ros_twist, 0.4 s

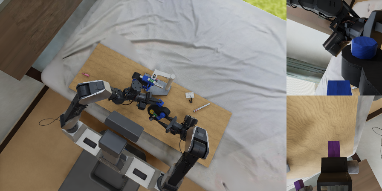R 288 -139 158, 2 93 -36, -89 18 42, 48. L 349 -74 272, 27 -93 -27, -40 15 -90, 22. Camera 148 -81 1229, 20 11 -97, 49 -87 0

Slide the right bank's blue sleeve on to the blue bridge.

right_twist: {linear: {x: 0.000, y: 0.033, z: -0.014}, angular: {x: 0.00, y: 0.00, z: 0.00}}
right_gripper: {position: 0.048}
left_twist: {linear: {x: 0.000, y: 0.000, z: 0.000}, angular: {x: 0.00, y: 0.00, z: 0.00}}
left_gripper: {position: 0.000}
